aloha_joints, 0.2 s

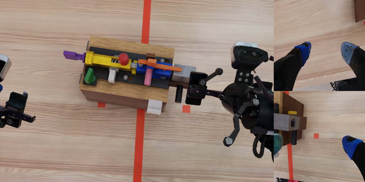R joints 27 52 -45 106 70 -40 -51, 312 -151 165, 44 17 -88, -2 -98 -20, 94. L joints 13 -68 4 112 -62 7 52, 268 261 180, 47 -9 -88, -26 -97 -4, 48. Camera 128 1 819, 24 1 -97, 6 -100 0
[0.225, -1.193, 0.074, 1.952, -1.085, 0.122, 0.903, 0.51, 0.464, 0.907, -0.778, 1.858, 1.222, -0.693, -0.897, 0.99]

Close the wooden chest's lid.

[0.224, -1.196, 0.070, 1.955, -1.089, 0.123, 0.905, 0.51, 0.440, 0.957, -0.745, 1.881, 1.250, -0.663, -0.895, 1.00]
